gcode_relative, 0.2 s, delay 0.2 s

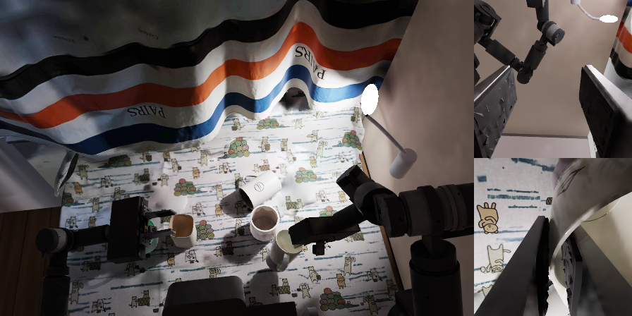R 299 -227 119, 6 45 -89, -12 89 44, 7. L 344 105 258, -6 -94 33, 100 -6 3, 41. Camera -46 -44 1233, 49 -3 -87, -11 -99 -2

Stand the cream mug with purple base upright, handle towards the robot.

T1 G91 G1 X49.9 Y-28.9 Z2.1 A-8.0 B-7.9 C9.2 S0.0
T2 G91 G1 X0.0 Y0.0 Z0.0 A0.0 B0.0 C0.0 S40.4
